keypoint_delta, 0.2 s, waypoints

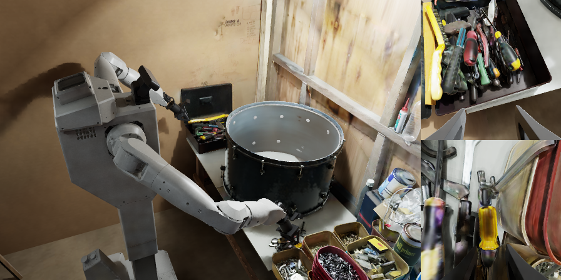R 411 1427 1212, 49 86 -13, 53 -41 -74, 27. L -155 1265 2114, 65 73 20, 13 15 -98, 49. Base. Camera 1500, 0 56 83, 100 0 0

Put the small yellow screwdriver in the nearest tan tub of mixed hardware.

R500500501502498496497502502 L500500500500501496499499505 B500500500
